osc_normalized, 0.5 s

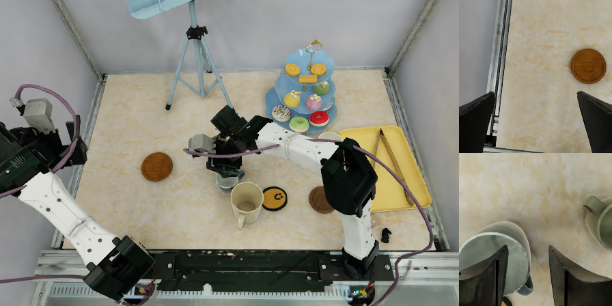R 274 68 85, 0 54 -84, 100 1 1, 42. L 228 446 292, 80 7 -59, 10 -100 1, 89. Camera -160 12 950, 49 4 -87, 1 -100 -4

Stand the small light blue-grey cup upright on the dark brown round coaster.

[-0.005, -0.001, -0.001, 0.008, -0.008, -0.002, 0.04, 0.000, 0.000, 0.000, 0.000, 0.000, 0.000, -1.00]
